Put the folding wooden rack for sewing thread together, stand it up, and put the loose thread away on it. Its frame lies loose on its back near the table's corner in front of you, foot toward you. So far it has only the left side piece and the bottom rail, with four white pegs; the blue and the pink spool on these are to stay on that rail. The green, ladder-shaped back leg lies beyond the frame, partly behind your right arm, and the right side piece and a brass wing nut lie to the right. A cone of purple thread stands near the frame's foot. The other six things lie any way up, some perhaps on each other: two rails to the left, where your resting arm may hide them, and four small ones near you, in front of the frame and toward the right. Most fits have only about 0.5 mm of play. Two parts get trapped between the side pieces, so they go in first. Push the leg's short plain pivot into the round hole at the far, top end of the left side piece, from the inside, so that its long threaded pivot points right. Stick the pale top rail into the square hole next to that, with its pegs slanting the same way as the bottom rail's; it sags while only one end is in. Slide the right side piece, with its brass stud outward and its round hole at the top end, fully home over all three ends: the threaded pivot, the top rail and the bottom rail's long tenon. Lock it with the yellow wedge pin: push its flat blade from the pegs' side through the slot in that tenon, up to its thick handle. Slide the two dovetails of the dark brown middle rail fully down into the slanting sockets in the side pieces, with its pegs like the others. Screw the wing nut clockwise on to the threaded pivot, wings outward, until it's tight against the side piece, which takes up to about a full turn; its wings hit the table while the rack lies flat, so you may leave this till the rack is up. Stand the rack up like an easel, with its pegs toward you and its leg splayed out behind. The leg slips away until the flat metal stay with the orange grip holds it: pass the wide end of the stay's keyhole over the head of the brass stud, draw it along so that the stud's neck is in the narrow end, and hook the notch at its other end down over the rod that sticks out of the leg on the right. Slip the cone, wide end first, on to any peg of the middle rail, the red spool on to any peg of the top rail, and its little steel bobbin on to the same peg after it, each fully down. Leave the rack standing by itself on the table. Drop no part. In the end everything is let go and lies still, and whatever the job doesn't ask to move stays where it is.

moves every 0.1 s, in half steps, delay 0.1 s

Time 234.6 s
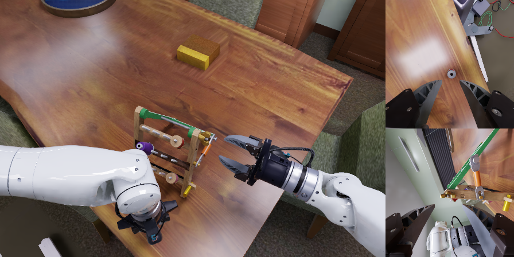C554 R518645342411499545486596475057e608608243 L473691306500600500407500463035e397595298

L499500496
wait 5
L500520500e503506501
L502560499e511518507
L499572498e514522510
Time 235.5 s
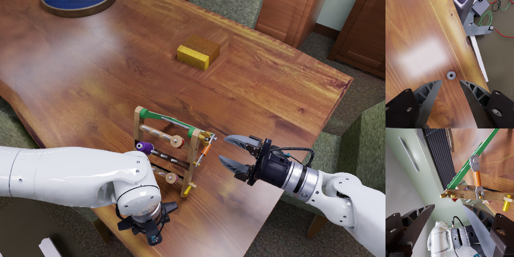C554 R518645342411499545486596475057e608608243 L473692305500600500407499463035e398595298

L496542493e506510504
L497512499
L501502504
L502500506
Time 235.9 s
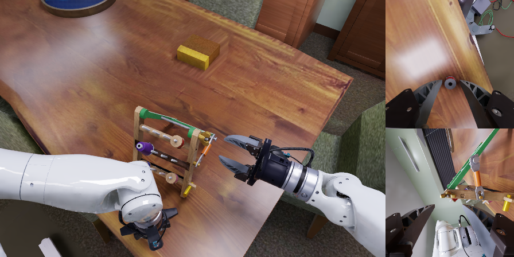C554 R518645342411499545486596475057e608608243 L472701304499600499407499463035e399598300

L502500506
L502500506
hold
hold
hold
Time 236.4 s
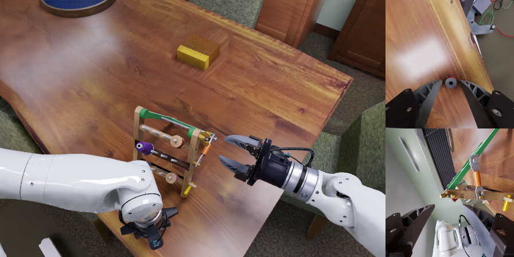C554 R518645342411499545486596475057e608608243 L472701305499600499407499463035e399598300

hold
L502500499502500499465
L502500499500500500465
L501500497499502498480
L500500500500500500481
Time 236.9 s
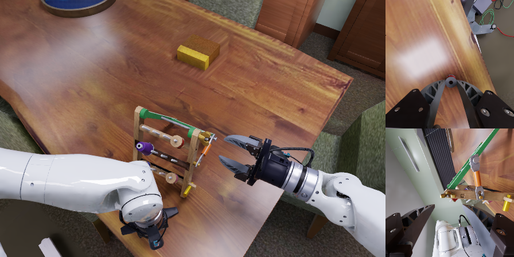C554 R518645342411499545486596475057e608608243 L473701305500600500407500463020e400598300

L498500501500500500481
L499500498500500500481
hold
hold
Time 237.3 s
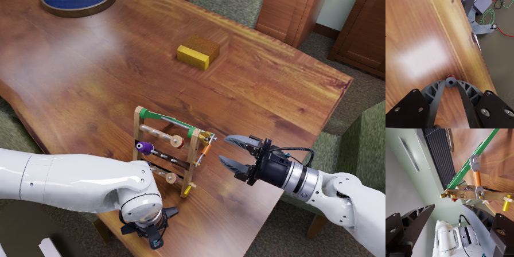C554 R518645342411499545486596475057e608608243 L473701305500600500407500463020e399598300

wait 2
L499456498
L499410498
L507384508
L505382509
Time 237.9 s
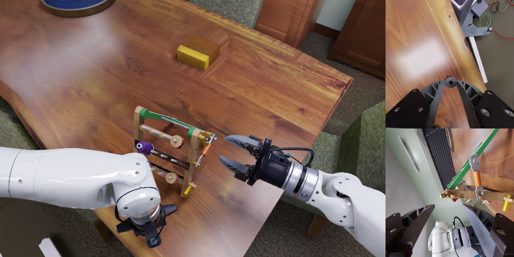C554 R518645342411499545486596475057e608608243 L472690304499600499407499463020e397594298

L505380509
L505380509e492448488
L506428511e496462495
L501476510
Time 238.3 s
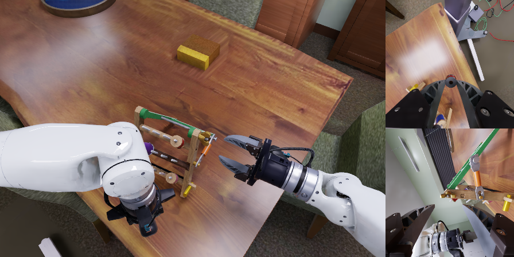C554 R518645342411499545486596475057e608608243 L472669304500600498407499463020e395587296

hold
hold
hold
L511492513503494497490e503494503
L537474555513480487490e508478506
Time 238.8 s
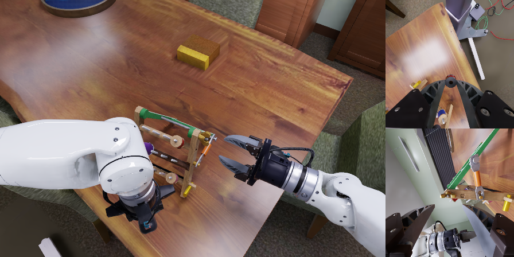C554 R518645342411499545486596475057e608608243 L473666305500600500407500462020e395584295

L566444613525462475490e515460508
L573414653534450470490e519446506
L561392669541448470490e520440502
L539392651538454473490e516446497
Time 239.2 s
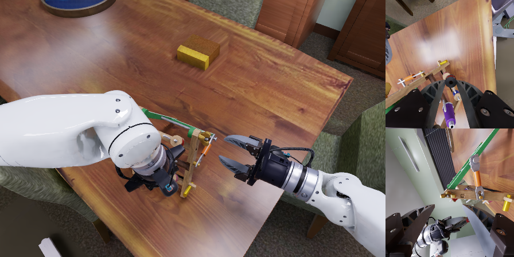C554 R518645342411499545486596475057e608608243 L483656324513598516420520443020e397578296

L518420601526470483490e508462493
L506464544513488494490e503482497
L502492512
hold
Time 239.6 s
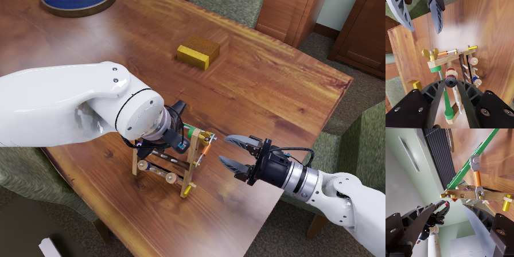C554 R518645342411499545486596475057e608608243 L488641345519591538438541433020e399571296

L501498504
L503496503
L503496503
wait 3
L498500501
L497502499
L496504499502500499490
L495506497504500499490
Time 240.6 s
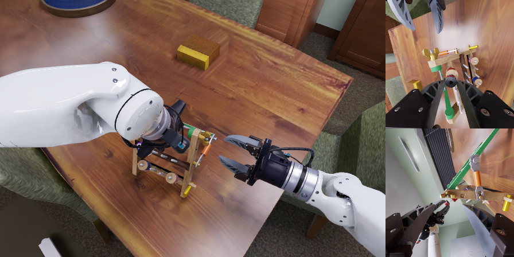C554 R518645342411499545486596475057e608608243 L488640345519590538439541433020e399571295

L495506497
L497508497
L500508500
L500508500
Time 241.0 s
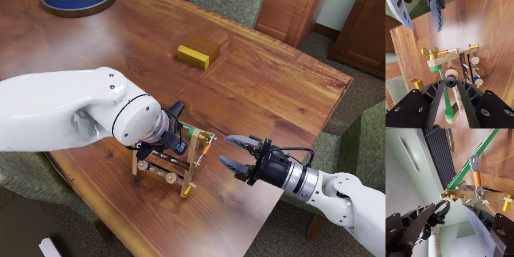C554 R518645342411499545486596475057e608608243 L488641345519589540439543434020e398572295

L500508500
L501508502
L499508503
L499508503
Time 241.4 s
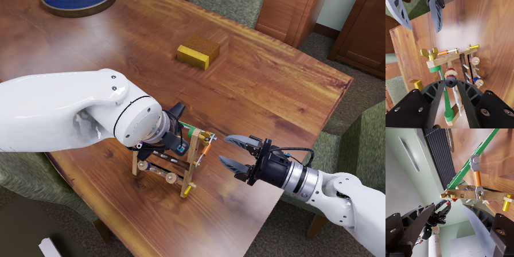C554 R518645342411499545486596475057e608608243 L488642346519590540439543434020e398572295

L499510503
L501510502
L501508502
L501508502
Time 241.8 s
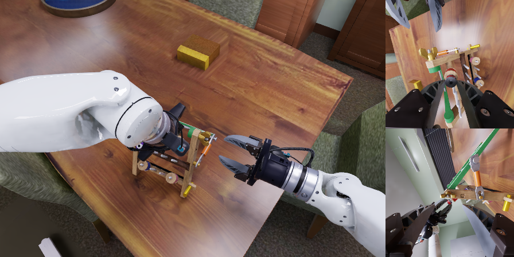C554 R518645342411499545486596475057e608608243 L488643346519590540439543434020e398572295

L498508501
L498510501
L501508502
L501508502
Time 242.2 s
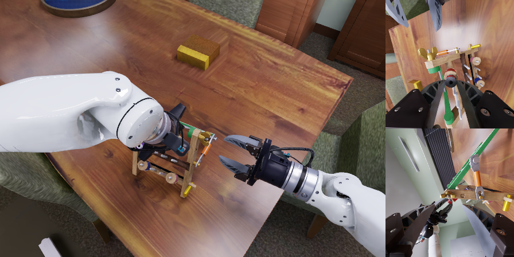C554 R518645342411499545486596475057e608608243 L488644347519589540439543434020e398572296

L501508502
L498510501
L498510501
L501508502
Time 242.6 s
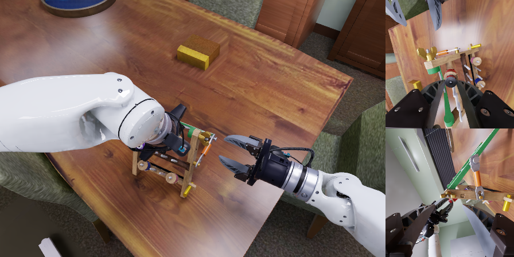C554 R518645342411499545486596475057e608608243 L489645347519589540439543434020e399572296

L501508502
L501508502
L498506501
L500500500
